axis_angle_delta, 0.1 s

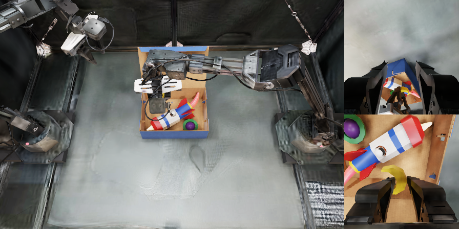R 121 45 99, 0 -3 -100, -3 100 -3, 19. L 226 254 202, -14 -31 -94, 90 -43 0, 42. Camera -295 -15 828, 43 2 -90, 1 -100 -2

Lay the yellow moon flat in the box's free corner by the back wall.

right position: 0.9 1.1 0.8; rotation: 0.87 -0.21 -0.44 2.3; gripper: 0.4
left position: 0.0 0.0 0.0; gripper: 4.1
